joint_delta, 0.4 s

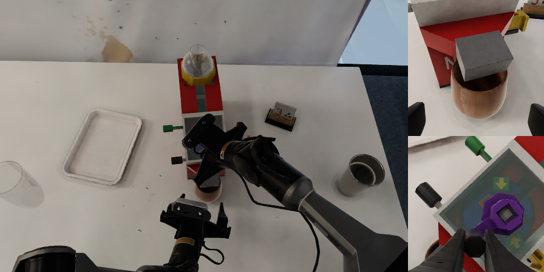R joints 34 92 -72 -1 37 -16, 336 -27 200, 48 36 -80, 77 -62 18, 16. L joints -81 106 -46 -88 -53 38, 241 -17 92, 85 -19 -50, -22 -98 0, 92. Camera -5 -18 854, 50 0 -86, 2 -100 1

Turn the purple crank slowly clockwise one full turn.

R517526462481512526495 L500500500500500500501
